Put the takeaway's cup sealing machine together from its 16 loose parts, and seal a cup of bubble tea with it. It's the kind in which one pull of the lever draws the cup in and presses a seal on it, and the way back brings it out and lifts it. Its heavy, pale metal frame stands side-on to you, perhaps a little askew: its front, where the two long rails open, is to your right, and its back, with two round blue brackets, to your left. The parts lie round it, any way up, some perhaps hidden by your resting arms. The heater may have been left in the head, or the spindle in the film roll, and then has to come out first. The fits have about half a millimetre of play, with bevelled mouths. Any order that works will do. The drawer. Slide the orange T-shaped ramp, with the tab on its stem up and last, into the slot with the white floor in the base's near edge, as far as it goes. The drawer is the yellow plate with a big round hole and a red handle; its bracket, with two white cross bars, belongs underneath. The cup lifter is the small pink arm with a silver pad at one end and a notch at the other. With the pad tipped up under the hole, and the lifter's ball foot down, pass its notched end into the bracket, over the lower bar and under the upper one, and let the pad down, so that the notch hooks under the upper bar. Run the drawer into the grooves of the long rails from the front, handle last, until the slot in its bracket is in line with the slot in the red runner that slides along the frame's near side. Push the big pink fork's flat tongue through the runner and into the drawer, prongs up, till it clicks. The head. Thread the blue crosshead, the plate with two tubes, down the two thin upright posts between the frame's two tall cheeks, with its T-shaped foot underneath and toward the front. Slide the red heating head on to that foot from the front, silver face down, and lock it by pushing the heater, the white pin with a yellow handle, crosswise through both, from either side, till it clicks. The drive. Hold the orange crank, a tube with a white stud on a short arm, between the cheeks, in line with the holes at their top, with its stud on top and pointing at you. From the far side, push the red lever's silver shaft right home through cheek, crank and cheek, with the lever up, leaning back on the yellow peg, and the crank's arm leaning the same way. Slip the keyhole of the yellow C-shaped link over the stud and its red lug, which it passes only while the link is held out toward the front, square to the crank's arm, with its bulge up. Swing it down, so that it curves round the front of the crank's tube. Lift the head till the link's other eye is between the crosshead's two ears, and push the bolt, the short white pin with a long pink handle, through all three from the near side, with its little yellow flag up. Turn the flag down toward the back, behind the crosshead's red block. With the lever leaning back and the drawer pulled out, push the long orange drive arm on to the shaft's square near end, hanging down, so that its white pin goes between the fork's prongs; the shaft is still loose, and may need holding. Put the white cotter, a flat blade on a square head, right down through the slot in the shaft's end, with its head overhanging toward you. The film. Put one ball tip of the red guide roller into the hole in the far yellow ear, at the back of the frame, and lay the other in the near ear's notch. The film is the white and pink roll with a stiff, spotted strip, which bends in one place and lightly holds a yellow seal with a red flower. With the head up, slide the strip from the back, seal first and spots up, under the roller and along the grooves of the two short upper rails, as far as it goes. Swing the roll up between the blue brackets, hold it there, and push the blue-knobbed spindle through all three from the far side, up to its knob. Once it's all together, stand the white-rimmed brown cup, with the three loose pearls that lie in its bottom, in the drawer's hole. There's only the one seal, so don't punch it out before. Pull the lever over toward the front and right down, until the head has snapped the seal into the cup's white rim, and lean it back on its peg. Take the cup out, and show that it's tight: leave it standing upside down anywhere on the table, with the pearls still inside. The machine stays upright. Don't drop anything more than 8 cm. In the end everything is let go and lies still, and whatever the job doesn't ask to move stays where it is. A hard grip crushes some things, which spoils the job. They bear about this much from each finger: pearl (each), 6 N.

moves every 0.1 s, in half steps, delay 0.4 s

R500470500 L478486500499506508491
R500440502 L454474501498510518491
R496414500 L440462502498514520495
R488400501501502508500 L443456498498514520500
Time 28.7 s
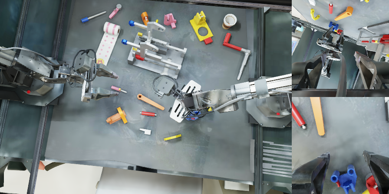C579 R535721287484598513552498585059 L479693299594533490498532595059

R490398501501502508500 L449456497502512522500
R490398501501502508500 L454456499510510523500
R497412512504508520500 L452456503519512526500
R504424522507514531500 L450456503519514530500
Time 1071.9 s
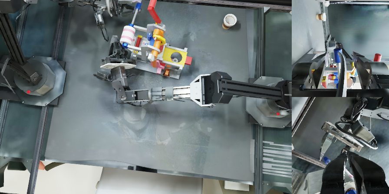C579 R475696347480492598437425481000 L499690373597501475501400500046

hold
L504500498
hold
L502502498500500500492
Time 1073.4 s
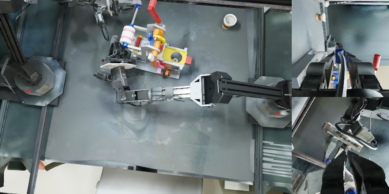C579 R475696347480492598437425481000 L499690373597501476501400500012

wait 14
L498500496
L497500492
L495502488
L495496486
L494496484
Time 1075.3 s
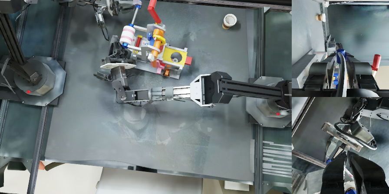C579 R475696347481492598437424481000 L499690373597501476501400500011

L494494484
L494494482
L494494482
L494494482
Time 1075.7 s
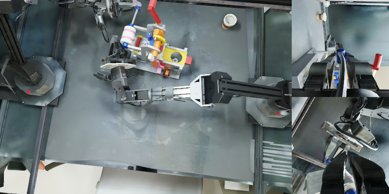C579 R475696347481492598437424481000 L499691372597501476501400501011

L494492482
L496494482
L496494482
L494496482
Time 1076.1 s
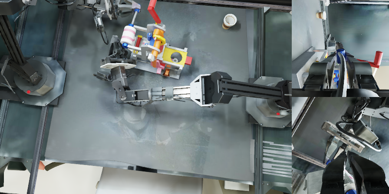C579 R475696347481492598437424481000 L498690370597501476501400501011

L496494480
L494494481
L496494478
L496496478
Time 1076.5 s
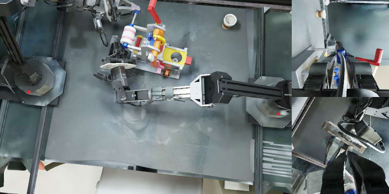C579 R475696347481492598437424481000 L498690368597501477501400501011

L496496478
L496496478
L496494478
L498496482
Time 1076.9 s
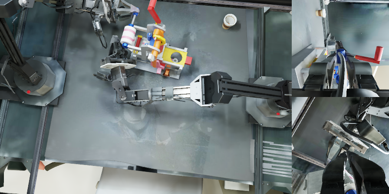C579 R475696347481492598437424481000 L497690366597501477501400501011

L499496486
L499496488
L501496488
L499496490
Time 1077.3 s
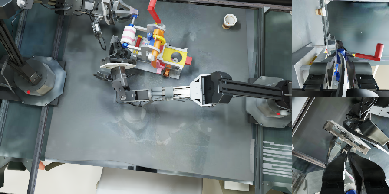C579 R475696347481492598437424481000 L496690364597501477501400501011

L501496490
L499496490
L501494490
L501496490
L499496490
L499496490
L501498490
L501496490
L499496490
L501496490
L501496490
L499496490
L499496492
L501496490
L499496490
L499496490
L499496490
L501496490
L499496490
L499496490
L499496486
L498496482
L498496478
L496496476
L496496476
L496494478
L496494478
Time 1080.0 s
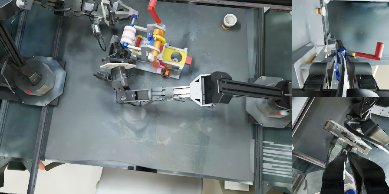C579 R475696347481492598437424481000 L496690363597501477501400501011

L496496478
L496494478
L496496478
L496496478
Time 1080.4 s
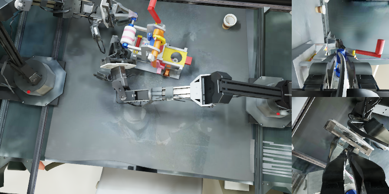C579 R475696347481492598437424481000 L495690360597501477501400501011

L496494478
L496494478
L496496478
L496494480
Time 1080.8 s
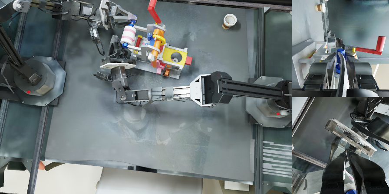C579 R475696347481492598437424481000 L495690358597501477501400501011

L496494480
L498494484
L499494486
L499494486
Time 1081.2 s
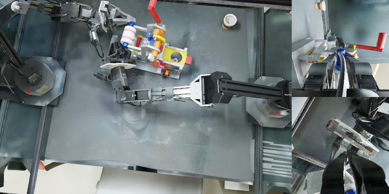C579 R475696347481492598437424481000 L494690356597501477502400501011

L499494486
L499494486
L499496486
L500500500500500500500
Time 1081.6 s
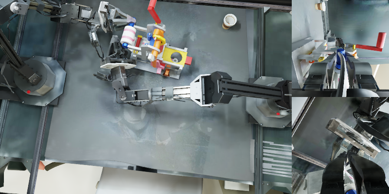C579 R475696347481492598437424481000 L494690356598501478502400501011

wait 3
L500498498500500500524
L500500496500500500524
L498500498500500500514
L496500504
L497498506
L497498506
L497498506
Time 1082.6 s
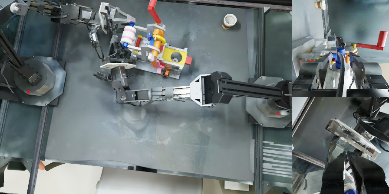C579 R475696347481492598437424481000 L494690355597502477502400501034

L497500506
L497498508
L497498508
L497498506
L497498506
L497498508
L497498508
L497498506
L497498506
L497498506
L497498506
L497498506
L497498506
L497498506
L499498506
L497498506
L497498506
L499498506
L497500506
L497500506
L498500504
L498500504
L498498504
L499498506
L497500506
R496508484 L483500510
R494516464 L469500513
R494510442 L457500516
R493514426 L454498519
R498496422500498498540 L456496506508500499500
R505478427500500498540 L459496496516504500500
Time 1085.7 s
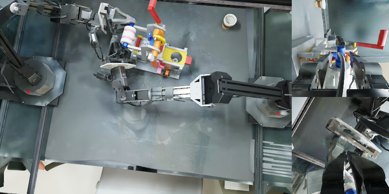C579 R475695346482491598438424482000 L492690355597502476502400501034

R509460431500500498540 L463494488520506500500
R508464455500500500528 L473496493514504501500
R512454461494502499515 L475496490516504500513
R518448462487506495505 L470496485522506500513
